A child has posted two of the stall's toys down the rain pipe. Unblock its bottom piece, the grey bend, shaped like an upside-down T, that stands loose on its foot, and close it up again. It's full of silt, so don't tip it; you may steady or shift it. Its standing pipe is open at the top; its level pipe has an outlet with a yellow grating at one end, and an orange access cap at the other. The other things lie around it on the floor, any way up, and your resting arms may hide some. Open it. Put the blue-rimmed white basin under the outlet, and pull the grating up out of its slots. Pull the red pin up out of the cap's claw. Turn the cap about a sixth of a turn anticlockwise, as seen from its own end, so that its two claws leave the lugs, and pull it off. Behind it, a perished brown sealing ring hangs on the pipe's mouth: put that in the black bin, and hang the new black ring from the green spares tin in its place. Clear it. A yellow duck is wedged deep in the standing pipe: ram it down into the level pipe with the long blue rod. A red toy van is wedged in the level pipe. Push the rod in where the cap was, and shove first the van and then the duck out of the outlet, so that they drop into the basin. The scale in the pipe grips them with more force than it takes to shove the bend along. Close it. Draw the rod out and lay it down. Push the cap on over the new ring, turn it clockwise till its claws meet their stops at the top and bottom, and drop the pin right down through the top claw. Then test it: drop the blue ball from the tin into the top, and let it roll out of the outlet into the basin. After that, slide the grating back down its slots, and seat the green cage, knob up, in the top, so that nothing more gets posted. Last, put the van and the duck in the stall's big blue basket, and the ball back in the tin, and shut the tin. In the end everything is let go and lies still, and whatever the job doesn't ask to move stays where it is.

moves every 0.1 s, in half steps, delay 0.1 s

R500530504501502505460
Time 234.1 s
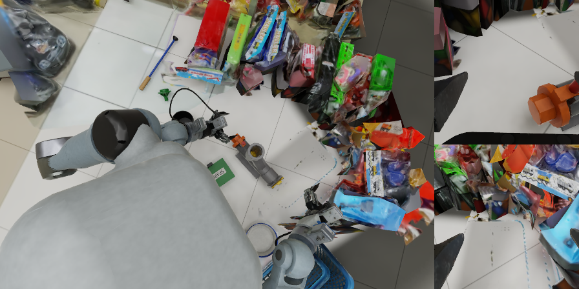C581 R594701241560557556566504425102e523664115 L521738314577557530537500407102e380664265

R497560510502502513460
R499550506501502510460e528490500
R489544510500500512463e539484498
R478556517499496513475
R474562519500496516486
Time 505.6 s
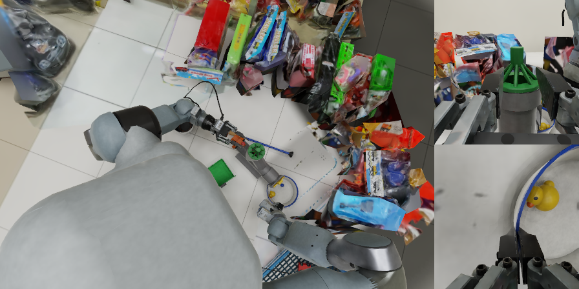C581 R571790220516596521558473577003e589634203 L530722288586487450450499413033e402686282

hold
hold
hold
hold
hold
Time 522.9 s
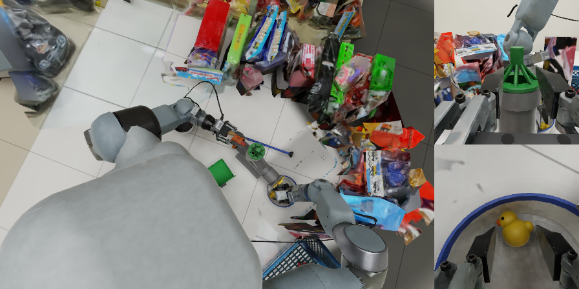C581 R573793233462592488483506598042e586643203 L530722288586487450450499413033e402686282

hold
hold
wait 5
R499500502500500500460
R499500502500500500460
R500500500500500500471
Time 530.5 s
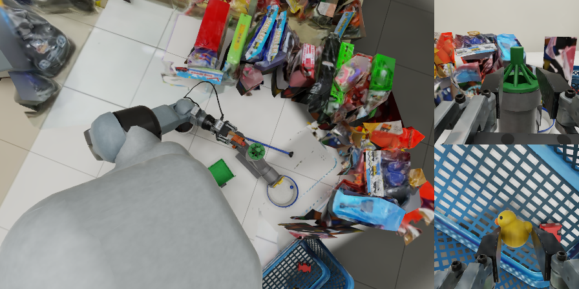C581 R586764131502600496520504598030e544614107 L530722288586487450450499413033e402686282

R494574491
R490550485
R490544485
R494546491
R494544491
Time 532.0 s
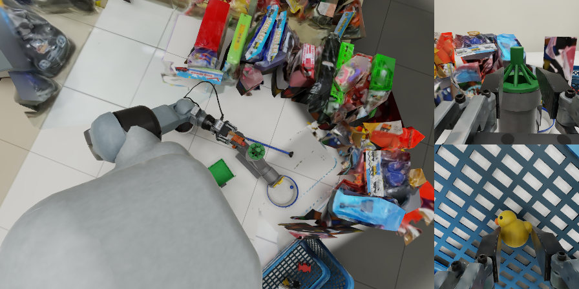C581 R585789130501600495519505598030e569626126 L530722288586487450450499413033e402686282

hold
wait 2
R500500500500500500516 L505500519
R500500500500500500516 L510500538
R500500500500500500514 L515502560
R500500500500500500505 L516502570
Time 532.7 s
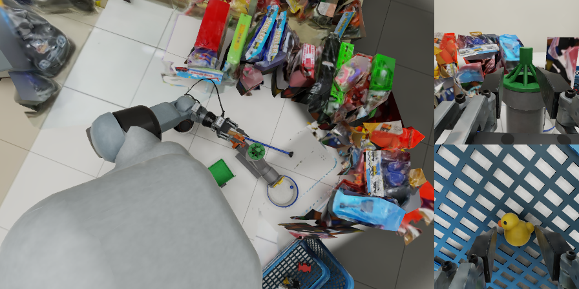C581 R585790130501600495519505598042e569626125 L531722292586487450450499414033e404687285

L512502547
R500470500 L510502534
R500440500 L508502533e512498535
R500448504 L507502530e507496535
R499448513 L504504512
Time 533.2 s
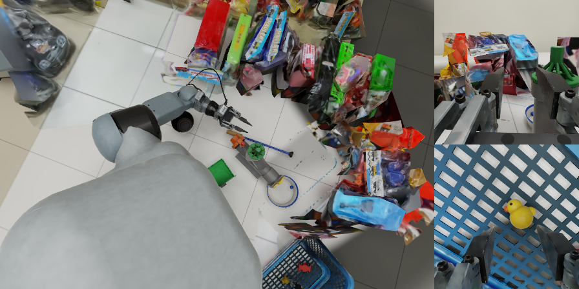C581 R586784128502600494519506598045e565622121 L533721303586487450450499413033e408688292

R499434509
R502426508
R505450515
R506450518
R503436511
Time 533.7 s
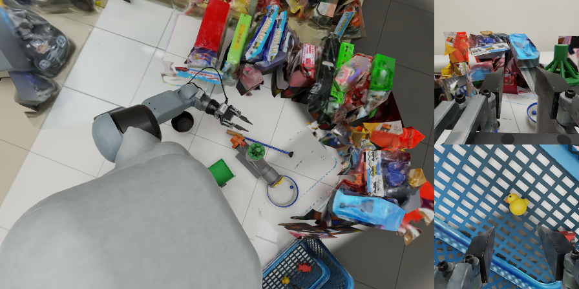C581 R585769128501600494519506598045e549615109 L534722305586488450450499414033e408688295

R505426510
R506450513
R501450517504502500500e462486486
R490438520505504503500e454480487
R489430519505506503500
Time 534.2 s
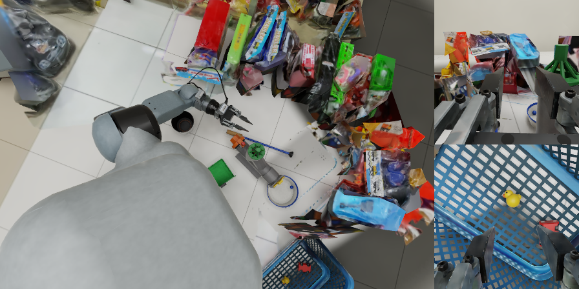C581 R585754130500600496521504598045e534612102 L534722305586488450450499414033e408688295

R474452536509510505500
R461472553513514510500
R452482560514516511500
R472488535509508505500e502484501
R470490534508510507500e505480503
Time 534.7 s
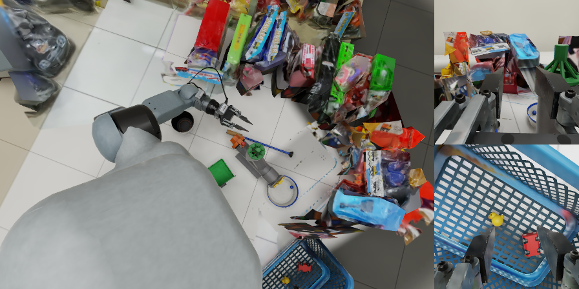C581 R576745139493600505532498595045e526609100 L534722305586488450450499414033e408688295

R456488546512514512500
R450486556513516513500
R470490531508510507500
R469490533508510507500
R456488546512514512500e502484501
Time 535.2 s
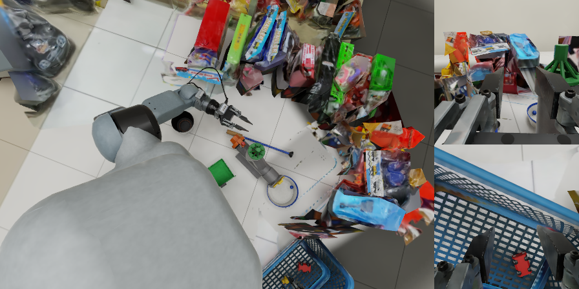C581 R568743149487598515543492590045e525607100 L534722305586488450450499414033e408688295

R447486557513516513500e505482503
R470492531508508507500
R473490537508510510500
R469484551509516512500
R461482561511516513500
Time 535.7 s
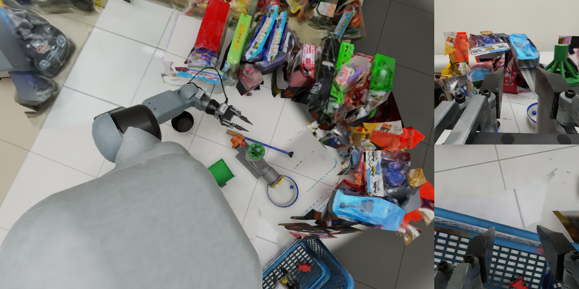C581 R559740160481595526556489582045e525604100 L534722305586488450450499414033e408688295

R461482565512516514500
R465482565510518515500
R469482563510518515500
R473482568510518515500e526498507
R479482569508518514500e532500510
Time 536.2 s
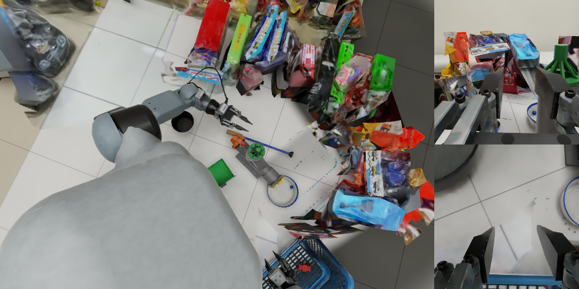C581 R550736176475589538571490570045e527605101 L534722305586488450450499414033e408688295

R479484566508516514500
R485486568507518516500
R490488571505522515500
R492488563504518512500
R497490563503520514500
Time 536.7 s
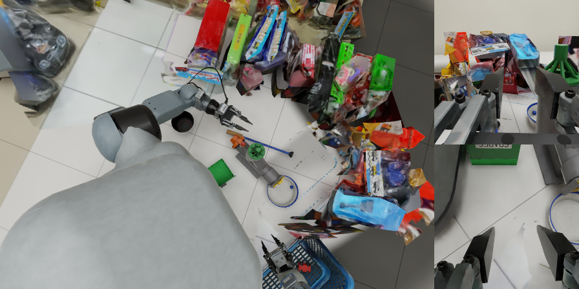C581 R547733193472583548584496555045e535607103 L534722305586488450450499414033e408688295

R507492570501524514500
R505494561501518510500
R510496560499520509500
R519498565498526511500
R516496554500520507500
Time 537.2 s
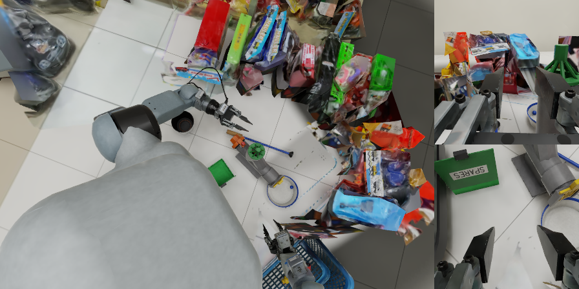C581 R549732209474580554593506535045e544612106 L534722305586488450450499414033e408688295

R522500548499522506500
R532504555495528509500
R523502544497518505500
R533504538495520501500
R547510542492530502500
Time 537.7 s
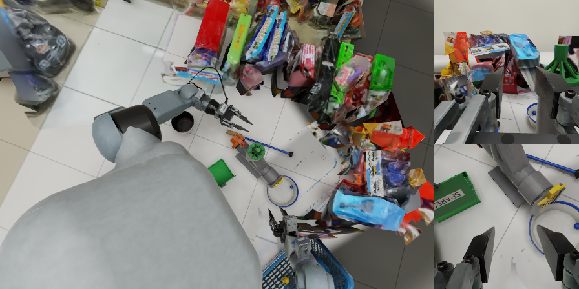C581 R555733221482581556598513514045e553616112 L534722305586488450450499414033e408688295

R532502536497518501500
R535506528495518501500
R555516529492528502500
R546510528496520500500
R548518522494520499500e520526521
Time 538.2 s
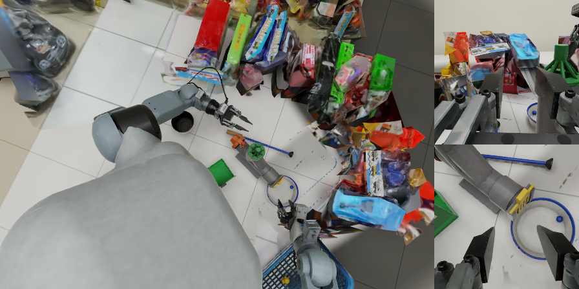C581 R565735230492584554598515491045e562621118 L534722305586488450450499414033e408688295

R556526524491524499500e527532528
R553524528494522499500
R553528525496522500500
R556534524496524500500
R557536525494524499500
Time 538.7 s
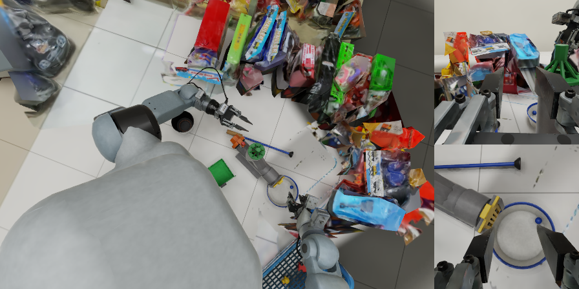C581 R577742237503587549594514469045e569628126 L534722305586488450450499414033e408688295

R554540530493526500500
R551544531495528501500
R543540526497524501500
R536546522496528502500
R534554521493534503500
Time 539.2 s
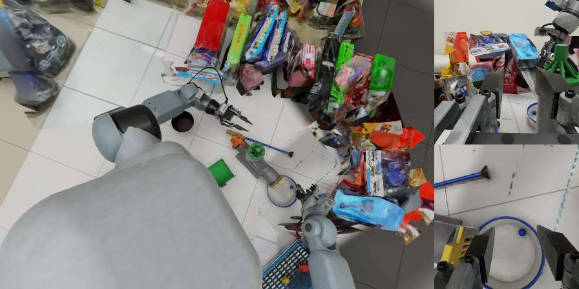C581 R589752244514589543584512447045e576637138 L534722305586488450450499414033e408688295

R525558517492536505500
R519558511493538508500
R510556506493536508500
R506554501491536506500
R497552493490536508500
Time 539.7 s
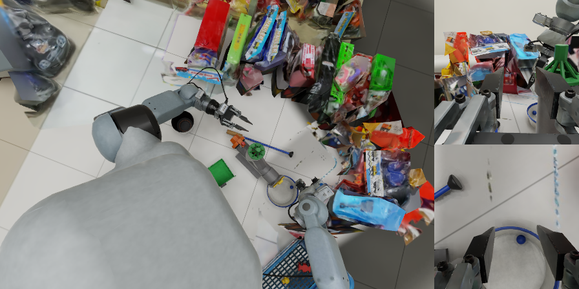C581 R594765249521593530561512422045e578649150 L534722305586488450450499414033e408688295

R490548489489536510500
R495528492494520506500
R492522493495516504500
R489524487494520506500
R483524490493516508500
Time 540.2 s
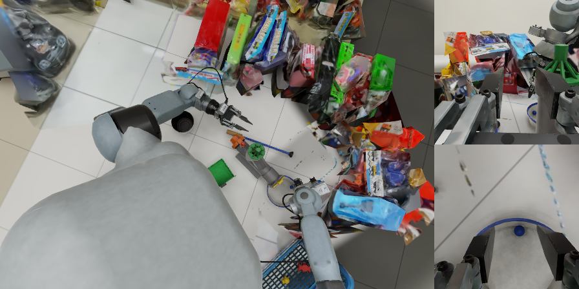C581 R592774247521596519540509409045e577656157 L534722305586488450450499414033e408688295

R490518489494514506500
R495514492496512502500
R492512493496510502500
R491512492496508502500
R494510494498508503500
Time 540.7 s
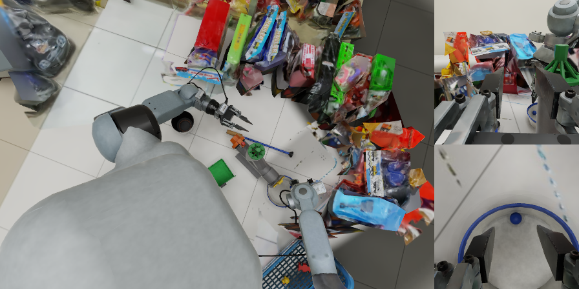C581 R589778245518598512530506405045e576660160 L534722305586488450450499414033e408688295

R492512493498510503500
R496508495497508501500e492514502
R496504500
hold
hold
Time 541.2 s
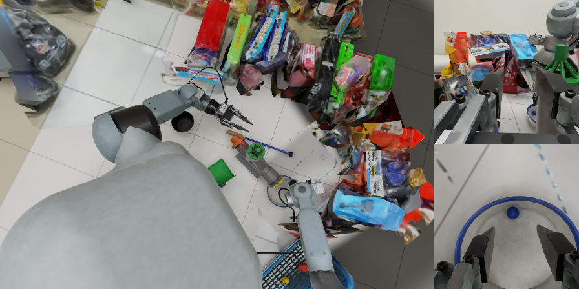C581 R588780244517598509524505403045e575662160 L534722305586488450450499414033e408688295

hold
hold
R504520500500500500484
R508536502500500500484
R505528499499500502488
R504524498
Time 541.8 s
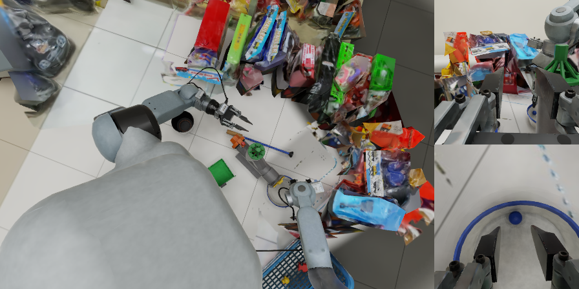C581 R589784245517598509524505403031e575663162 L534722305586488450450499414033e408688295

R504524500
R503526499
R502518497
R501514498
R500514500
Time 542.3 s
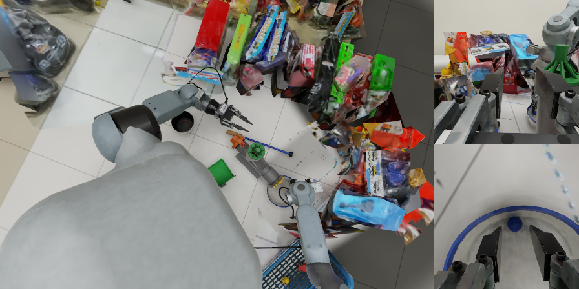C581 R590789245517598509524505403030e574665164 L534722305586488450450499414033e408688295

R500516500
R501516498
R503516499
R501510498
R499504497
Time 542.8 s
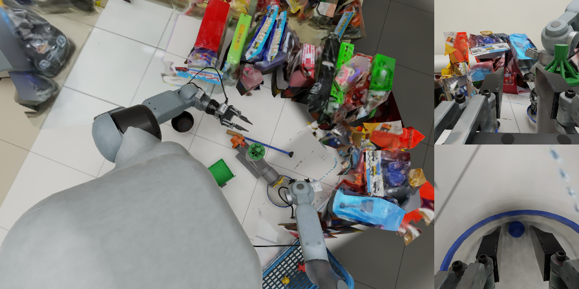C581 R591792245517598509524505403030e573667166 L534722305586488450450499414033e408688295

hold
hold
R498502499500500500495
R498502499500500500495
R500500500500500500490
R500500500500500500490
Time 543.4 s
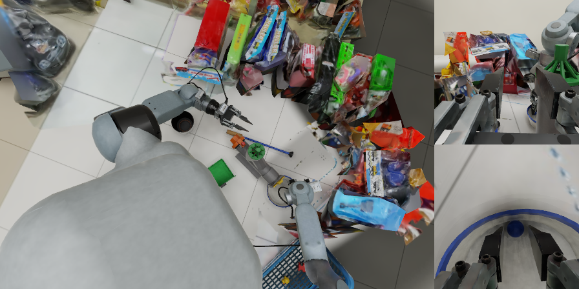C581 R590792245517598509524505403025e573667166 L534722305586488450450499414033e408688295

R500500500501500498490
R500500500501500498491
R498500499500500500492
R500500500500500500495
R500500500500500500495
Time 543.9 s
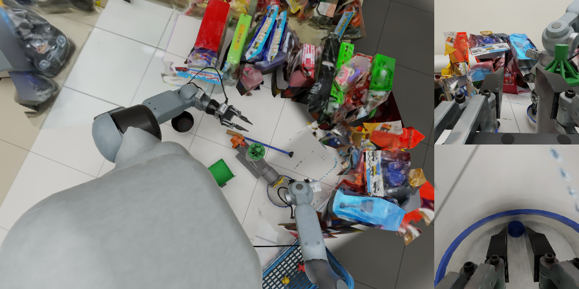C581 R590792245517598509524505403017e573667166 L534722305586488450450499414033e408688295

R500500500500500500505
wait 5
R496478500
R490456497
R488436497502502501500
R485428498502504504500
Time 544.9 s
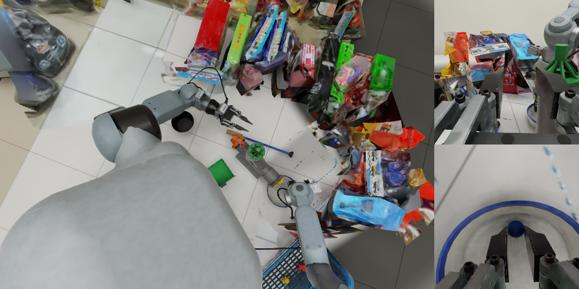C581 R589788243517598508524504403017e574664163 L534722305586488450450499414033e408688295

R473416483503508507500
R463406468501514510500
R447406468500510512500e491472438
R440408480502506513500e488476446
R430432493501498514500
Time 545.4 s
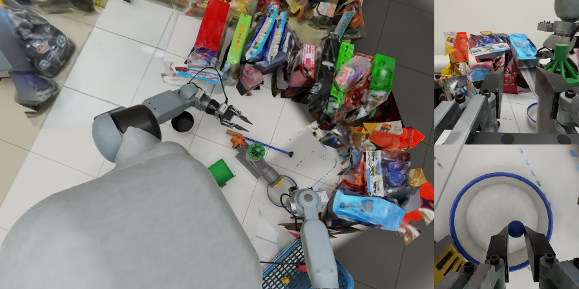C581 R580767236509599506515504401017e574657151 L534722305586488450450499414033e408688295

R433452502500490512500
R433460506500486512500
R463474503500492507500
R461486511501488505500
R445490514499482509500
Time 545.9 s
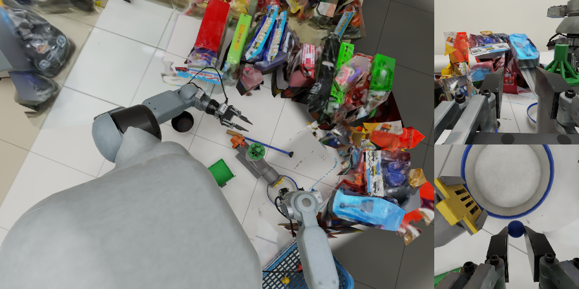C581 R565757235499600505522506403017e574654147 L534722305586488450450499414033e408688295

R429490518498478511500
R430496519501482510500
R428502519504486512500
R424506517504490512500e504508516
R450504509502494508500e506500513
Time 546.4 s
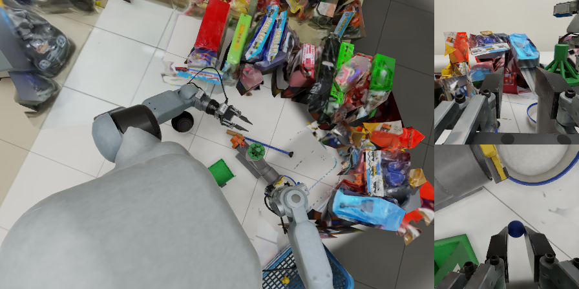C581 R548756239489599506535509407017e574657150 L534722305586488450450499414033e408688295

R455494513505498508500
R447486522506500509500
R429482525507500511500
R454488519505500508500
R459482522506498506500
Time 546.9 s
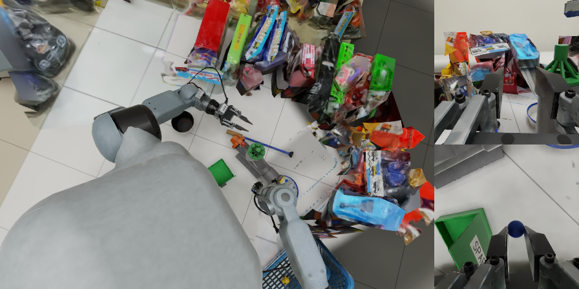C581 R534754242481598509536515408017e574659153 L534722305586488450450499414033e408688295

R451474531508498507500
R436468536508498510500
R460480523506500506500
R460482523506498506500
R449478530505494508500e507508530
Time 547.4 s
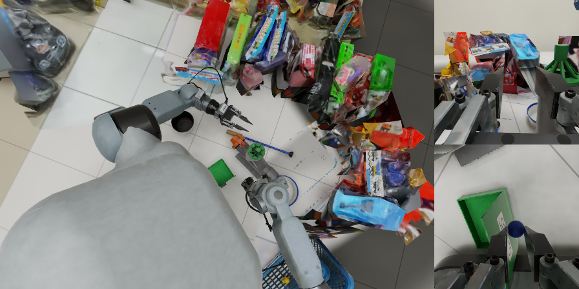C581 R523749248475596514536522409017e574662156 L534722305586488450450499414033e408688295

R436472536506492509500e507510542
R465482523504496505500
R460494520500492504500
R445500525500486504500
R432502531500484507500
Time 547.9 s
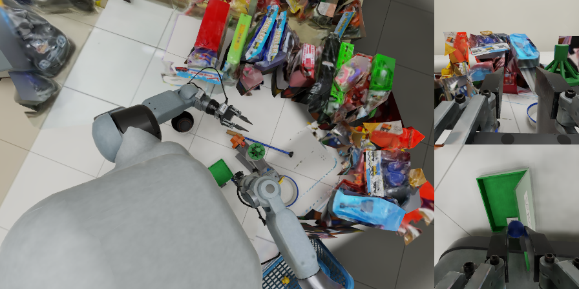C581 R510745254469594514540527412017e574665164 L534722305586488450450499414033e408688295

R460504516498492503500
R465522507493490503500e504508551
R458542503488486504500e499512567
R452552506486482503500
R476532502491490499500
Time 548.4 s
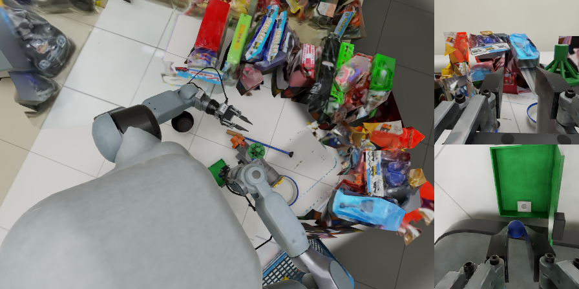C581 R497750258463593505549524417017e573670179 L534722305586488450450499414033e408688295

R477536495491492499500
R470552491486488501500
R460564490483484501500e477520565
R478542494490492501500e489506545
R486542489489492498500
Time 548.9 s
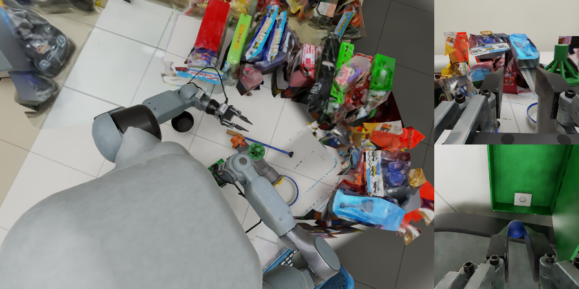C581 R489761256462592492558516420017e568675192 L534722305586488450450499414033e408688295

R488552486487490499500
R479554485487490499500
R484546483487492499500
R487534487489494498500
R493530489492496498500
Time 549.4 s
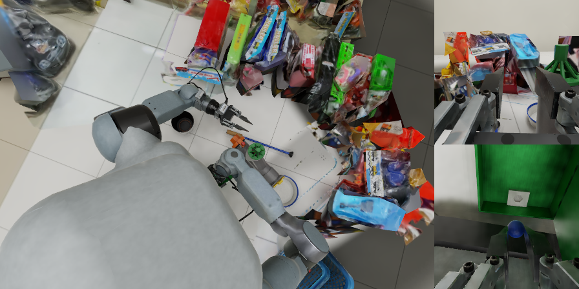C581 R484772253464591479565508424017e564678200 L534722305586488450450499414033e408688295

R493524489494496499500
R495518492
R496514495496498500500
R496514495
R494514494496498500500
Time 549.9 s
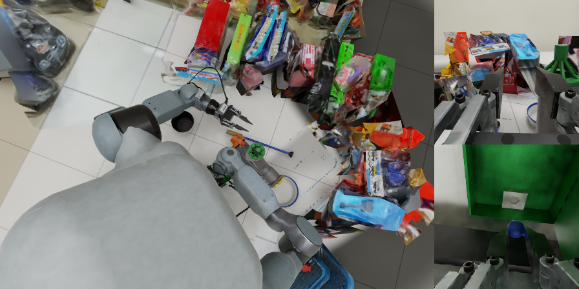C581 R483777251466590474567504425017e560680203 L534722305586488450450499414033e408688295

R495514492496496500500
R495510497
R499506497
hold
hold
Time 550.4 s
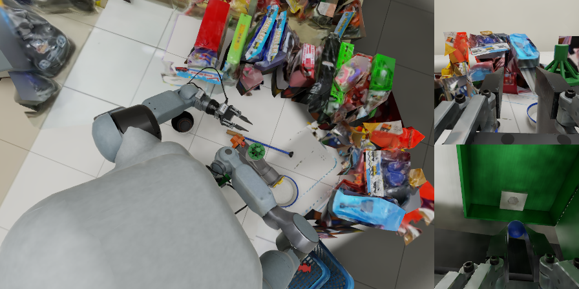C581 R482780250467590472568502427017e558681205 L534722305586488450450499414033e408688295

hold
R497516501
R497528501
R498524499
R501520498
R500518500
R498518499e484514492
